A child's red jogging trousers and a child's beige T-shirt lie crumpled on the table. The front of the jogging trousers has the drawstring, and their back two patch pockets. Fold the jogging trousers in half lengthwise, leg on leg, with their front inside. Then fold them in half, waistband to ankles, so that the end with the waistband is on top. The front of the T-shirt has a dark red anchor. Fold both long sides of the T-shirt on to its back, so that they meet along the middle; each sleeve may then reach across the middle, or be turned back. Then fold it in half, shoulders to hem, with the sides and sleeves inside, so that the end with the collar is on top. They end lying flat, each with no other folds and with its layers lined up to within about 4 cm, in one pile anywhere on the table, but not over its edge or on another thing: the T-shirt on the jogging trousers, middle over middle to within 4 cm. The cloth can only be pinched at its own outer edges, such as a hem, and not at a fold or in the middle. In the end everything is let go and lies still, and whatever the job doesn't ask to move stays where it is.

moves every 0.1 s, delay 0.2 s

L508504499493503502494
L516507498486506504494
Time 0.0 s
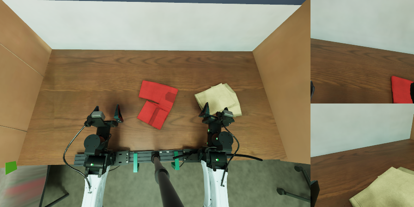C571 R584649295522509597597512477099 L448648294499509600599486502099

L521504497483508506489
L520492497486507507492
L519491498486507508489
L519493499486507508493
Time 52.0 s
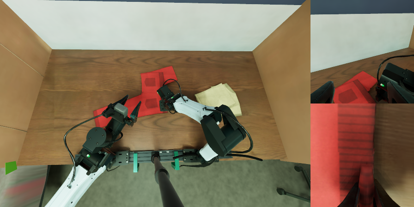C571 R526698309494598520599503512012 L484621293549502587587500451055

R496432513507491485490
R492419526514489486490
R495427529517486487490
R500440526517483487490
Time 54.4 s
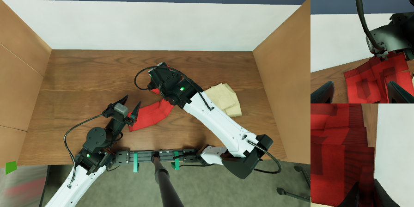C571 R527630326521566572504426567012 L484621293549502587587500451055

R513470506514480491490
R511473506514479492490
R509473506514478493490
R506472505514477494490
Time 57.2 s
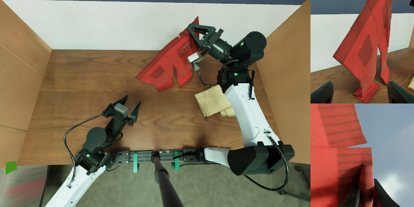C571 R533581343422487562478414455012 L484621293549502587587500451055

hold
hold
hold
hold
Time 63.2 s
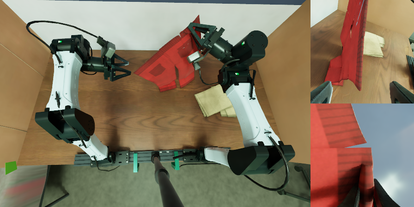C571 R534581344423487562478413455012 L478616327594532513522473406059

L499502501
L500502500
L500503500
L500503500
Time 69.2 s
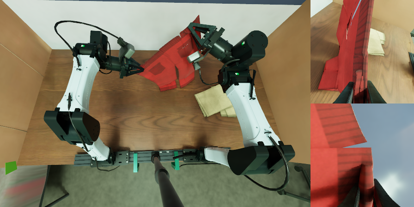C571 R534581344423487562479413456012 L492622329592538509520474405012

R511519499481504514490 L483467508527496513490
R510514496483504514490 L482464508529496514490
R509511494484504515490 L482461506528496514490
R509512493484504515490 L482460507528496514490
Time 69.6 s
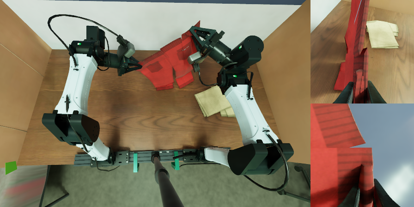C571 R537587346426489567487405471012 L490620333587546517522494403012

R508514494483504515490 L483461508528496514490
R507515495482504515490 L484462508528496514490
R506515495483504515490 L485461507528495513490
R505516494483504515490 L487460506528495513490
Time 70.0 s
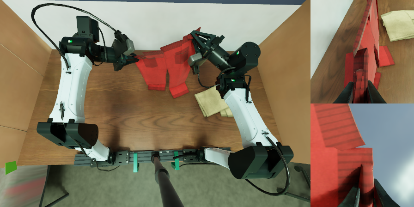C571 R539591346430491571499401487012 L487613337581551530523521405012

R502518494482504515490 L488459504527495513490
R500518493483504515490 L490460504526496514490
R499518493482504515490 L492461505526496514490
R496518493482504515490 L495460505527496514490
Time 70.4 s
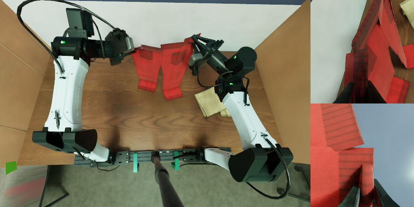C571 R541595346435494576512401502012 L483606341573551546521547414012

R495518493482504515490 L497459503528496514490
R494519493482504515490 L497459501527495513490
R493520493482504515490 L497462501526495513490
R493520493482504515490 L497468501524495513490
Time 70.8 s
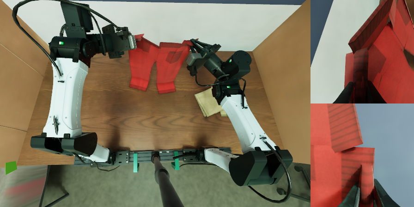C571 R540600346439498579525405517012 L483599346566546560515570430012

R492520493482503515490 L498472503523495514490
R491519493482503515490 L499474503522494514490
R489519493482504515490 L500473503523494514490
R488519493482504515490 L499471502524494513490
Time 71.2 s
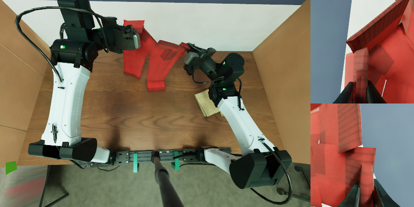C571 R538605346442504581538413531012 L484591350560536572505587451012

R492514493487503511490 L496476498517495509490
R493514493488503511490 L496477497515494508490
R493514493488502510490 L497476497515495508490
R491515492487502510490 L499475496516495508490
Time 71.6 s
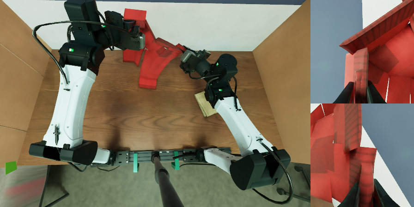C571 R535608346444508582549423541012 L486586353554528579495595470012

R493512492490501508490 L497478494512496506490
R493510493492501507490 L496480493510496505490
R493510493492501506490 L496478493511496504490
R492512492492501507490 L498477494512496504490
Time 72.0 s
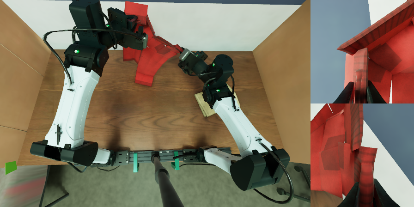C571 R534610346445512583555431546012 L488584355551522583488597481012

R492511493492501507490 L498477494512496504490
R492512493492501507490 L497477493512496504490
R494511493493500505490 L496480492509497503490
R495511493494499504490 L495482490506497501490
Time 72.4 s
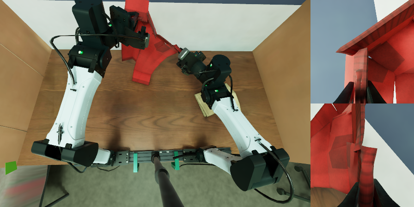C571 R532611346446514583559436549012 L489582357550517585484598490012

R496510493496499502490 L494482490505497500490
R496509493496499502490 L495482489504497499490
R496508493497499502490 L495482489504498499490
R496508493497499502490 L495482489504498499490
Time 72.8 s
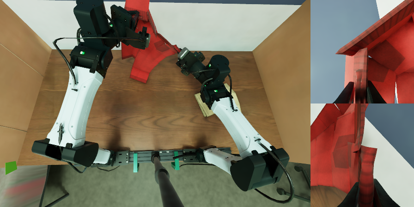C571 R532612345447515583561439550012 L489581357549515586481598493012

R497507494 L495484490503498499490
R499503496 L497489493
R499499497 L498496498
R500499498
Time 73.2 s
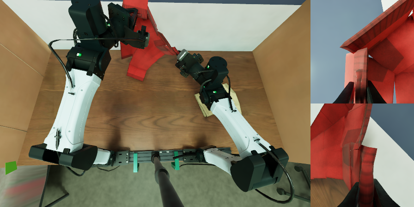C571 R531614344446516582562441552012 L488577355548512587482598496012

L500503502
L500502502
L500502501
L500502501
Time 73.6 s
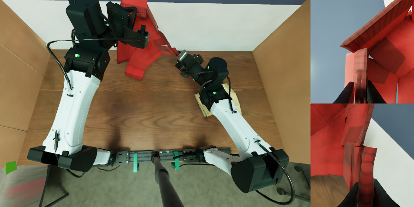C571 R531614344446516582562442552012 L488576354547511587482598497012

L500501502
L500501502
hold
hold
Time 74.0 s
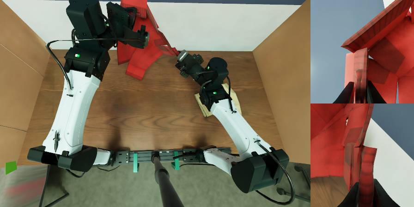C571 R531614344446516582562442552012 L488577354547512587482598497012

hold
hold
R500500500500500499538
R500500500500500499538
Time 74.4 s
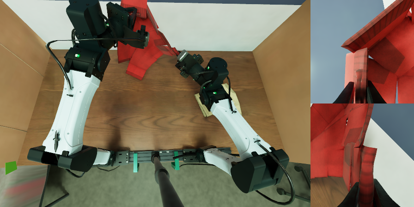C571 R531614344446516582562442552012 L488577354547512587482598496012

R500500500500500499525
hold
hold
hold
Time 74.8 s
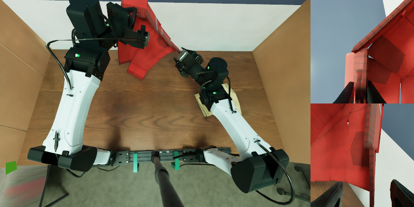C571 R531614344446516582562442552048 L488577354547512587482598496012

hold
hold
hold
R500498500
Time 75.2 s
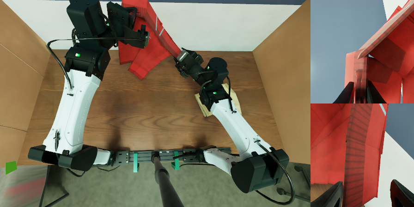C571 R531614344446517582562441552048 L488577354547512587482598496012

R500498500
R500497500
R500498500
R500497500
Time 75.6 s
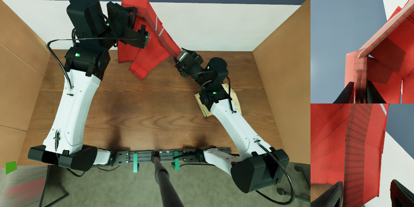C571 R531615344446517582562441553048 L488577354547512587482598496012

R500497500
R500497500
R500497500
R500497500
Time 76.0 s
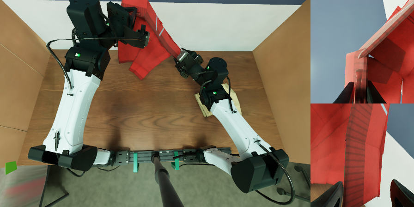C571 R531615344446517582562441553048 L488577354547512587482598496012

R500497501
R499498501
R508496488
R516493476
R522493465
R519502473
R515514473496499504500
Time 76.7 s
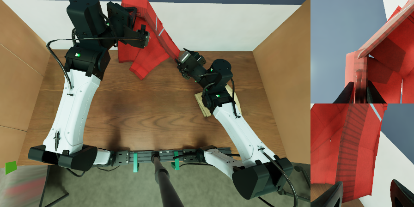C571 R533610339446515583562440551048 L488577354547512587482598496012

R513523470493499507500
R511523473492500508500
R507519472491501514500
R505523471488502520500
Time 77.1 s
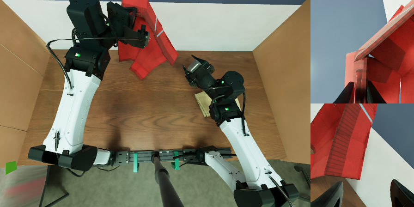C571 R539608328447512584565441549048 L488577354547512587482598496012

R504529468486504525500
R504526468487505527500
R504526471487505526505
R505525477487506524505
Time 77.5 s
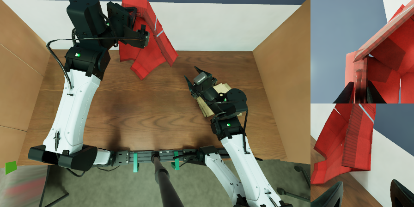C571 R540611317447506584575456550048 L488577354547512587482598496012

R504524483487505521500
R504521492489504515500
R504522496490504512500
R503524496490504510500
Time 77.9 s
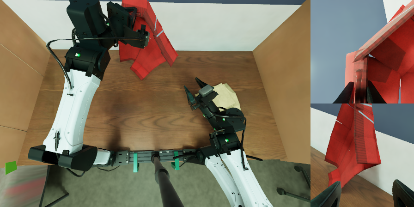C571 R540613307448500586583477550052 L488577354547512587482598496012

R502525495490503509500
R503522496491503508500
R503522497492503507500
R502522497492503507500
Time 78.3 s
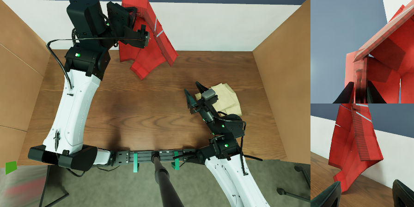C571 R541614303450498587586487549052 L488577354547512587482598496012

R502524497492503506500
R502522499492503505500
R502521502493502504500
R501520504493502502500
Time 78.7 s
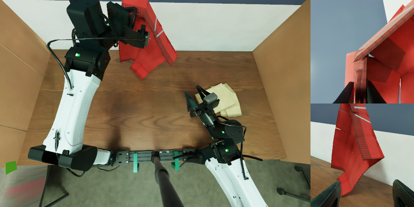C571 R541614300452496587588494548052 L488577354547512587482598496012

R501520505494501501500
R500518504495501500500
R500518504495501500500
R500514504496501500500
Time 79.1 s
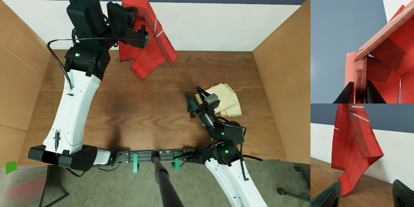C571 R542615300453496588588497547052 L488577354547512587482598496012

R500509503
R499506502
R499503501
hold
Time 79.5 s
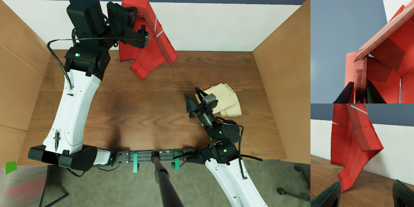C571 R542619301454499589589499546052 L488577354547512587482598496012

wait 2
R492499507501504494500
R485497515501509488500
R483494521502514482506
R489481524506518480506
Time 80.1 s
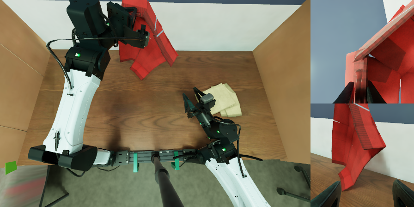C571 R539621302453503588588498547052 L488577354547512587482598496012

R493471525509521480506
R494471525509521480500
R493473525509521479500
R493474525508521479500
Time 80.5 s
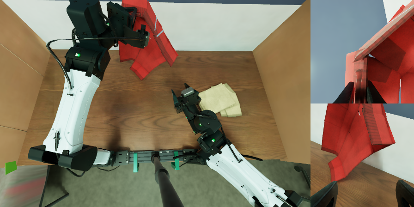C571 R529624309464513593590479538060 L488577354547512587482598496012

R492473524508520479505
R491474524507520479505
R491475523507519479505
R490475523506519479500
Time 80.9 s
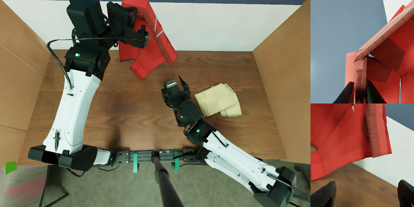C571 R523622317483515597588457522063 L488577354547512587482598496012

R493477525506517482500
R494478527505515484500
R500482530504511489500
R503483531503506494500
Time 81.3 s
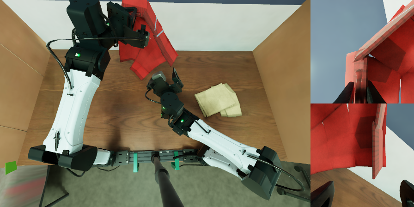C571 R518620325502513599579439506067 L488577354547512587482598496012

R506484529503503498500
R504483520503501500500
R499484517
R498485517503499501500
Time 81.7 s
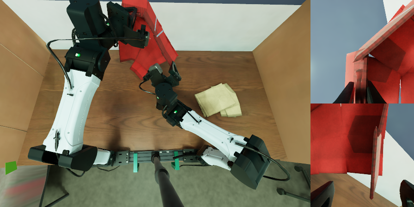C571 R519620333511512599574432500067 L488577354547512587482598496012

R499485519503499501500
R499486517
R499485515502498501500
R499483515503498502500
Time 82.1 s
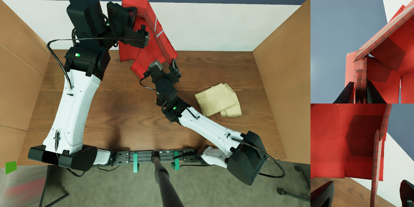C571 R519621337512512599573432499067 L488577354547512587482598496012

R499484515503498502500
R498486514502499501500
R498485511
R498484509503499501500
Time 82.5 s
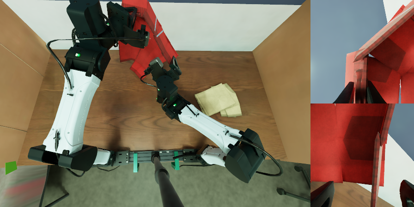C571 R519621340511512599573432500067 L488577354547512587482598496012

R499485507503499501500
R500486507
R500486507
R500486506
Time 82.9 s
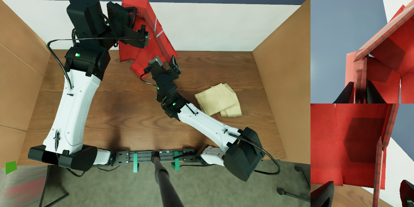C571 R519620341511511599574432499067 L488577354547512587482598496012

R499488505
R499492503
R499496502
hold
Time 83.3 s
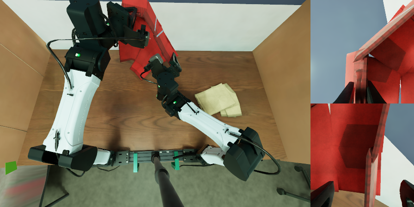C571 R519618342511510599574433499067 L488577354547512587482598496012

hold
hold
R500500500500500500460
R501500500500500500460
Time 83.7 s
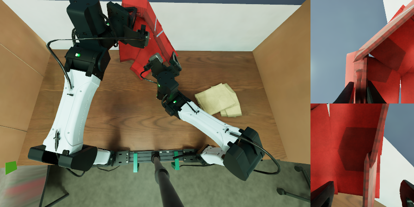C571 R519617342510509599574433499067 L488577354547512587482598496012

R500500500500500500460
R500500499500500500471
R500500499500500500485
R500500499500500500488
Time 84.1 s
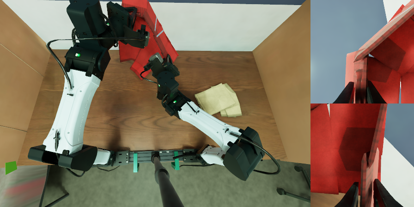C571 R519617342510509599574433499014 L488577354547512587482598496012

R500500499500500500488
R500500499500500500488
hold
hold
hold
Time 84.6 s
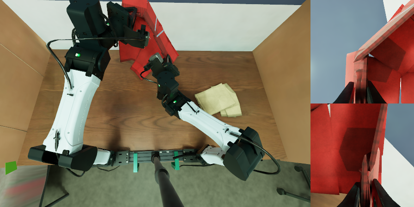C571 R519617342510509599574433499012 L488577354547512587482598496012

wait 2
R504495512501495494490 L493502506501499499490
R508490524502490489490 L486504512502497497490
R509486533503487483490 L482508516501496496490
R505484535503484481490 L479517519498495496490
R498484535503481479490 L480524521497496496490
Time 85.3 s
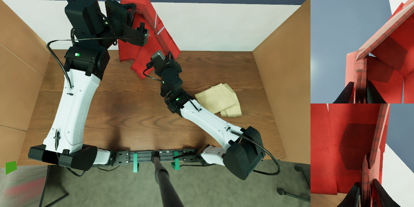C571 R522615347507507599570429500012 L486574356546507589483599501012

R497485536503480478490 L481526521497496496490
R495485536503480478490 L481527520497496496490
R494484537503480478490 L482527520497496495490
R493484535503480478490 L483527520497496495490
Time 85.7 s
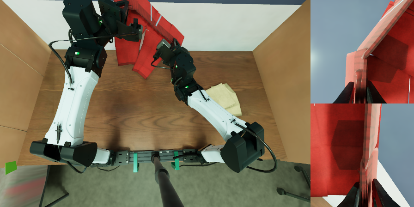C571 R526609359494503600556417506012 L480576362541503591487599502012

R493482534504480478490 L484529519496496495490
R492481533504480478490 L485530519496495495490
R492480533505480479490 L485530520497495495490
R492481531505481480490 L486529519497495496490
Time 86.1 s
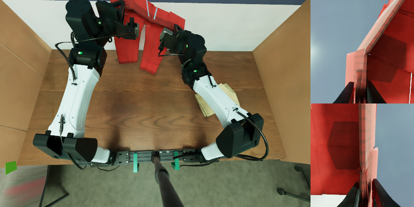C571 R527603372478504597535407512012 L476580367538500592491600504012

R491484526504483482490 L486530518496495496490
R491488521504485485490 L487528516496495496490
R493493512503490490490 L490523511496496497490
R495495510503492492490 L490522510496496498490
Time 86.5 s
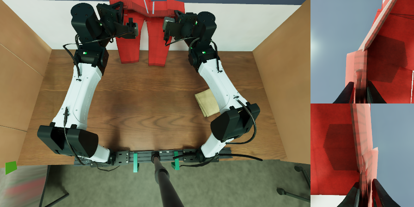C571 R526596382463507593515402514012 L474583371535497593495600505012

R496496511501493492490 L490521509496496498490
R498497512501494493490 L491522510496496498490
R500498511501495494490 L491523509496497498490
R500499510501495495490 L491523509496497498490
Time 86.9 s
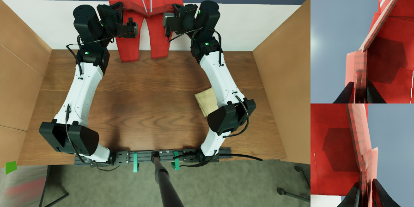C571 R524593386456508589506401512012 L473585373533496594496600505012

R500499510501496495490 L491522508496497498490
R500500510501496495490 L491521508496497498490
R500501509500496495490 L491521508496497498490
R501503507500497497490 L492521508496497499490
